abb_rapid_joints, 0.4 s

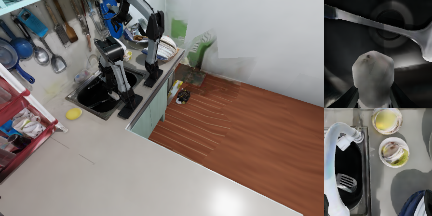R joints -13 79 101 -87 -5 -11, 269 -202 453, 44 -1 -90, -1 -100 0, 98. L joints -23 97 38 -30 -9 -7, 226 89 103, 8 14 -99, -27 -95 -15, 29. Camera -467 617 962, 27 -53 -80, -89 -46 0
T_ROB_R: MoveAbsJ [-13.0,78.5,101.4,-87.5,-5.3,-11.3], vmax, fine, tool0;
T_ROB_R: g_MoveTo 98.2;
T_ROB_L: MoveAbsJ [-22.8,96.8,37.7,-29.5,-9.0,-7.0], vmax, fine, tool0;
T_ROB_L: g_MoveTo 28.6;

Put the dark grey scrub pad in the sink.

T_ROB_L: MoveAbsJ [-24.9,107.6,35.0,-19.5,-8.6,-10.2], vmax, fine, tool0;
T_ROB_L: g_MoveTo 17.5;
